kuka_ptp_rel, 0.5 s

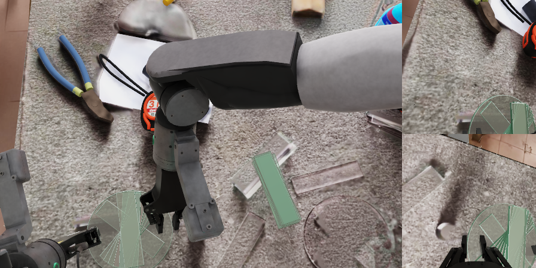R joints 83 5 -117 -66 16 -38 58, 320 77 16, -39 24 -89, 7 97 23, 19. L joints -26 73 58 -122 -114 28 39, 343 207 15, 34 -28 -90, -6 -96 28, 14. Camera 123 86 816, 38 -13 -92, -31 -95 0

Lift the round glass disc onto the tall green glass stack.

R: PTP_REL {A1 -0.18, A2 -1.05, A3 0.32, A4 1.19, A5 0.48, A6 -0.05, A7 0.59}
R: GRIP(18.8)
L: PTP_REL {A1 -0.22, A2 -0.97, A3 -0.04, A4 -0.59, A5 -0.54, A6 -0.19, A7 1.72}
L: GRIP(14.7)
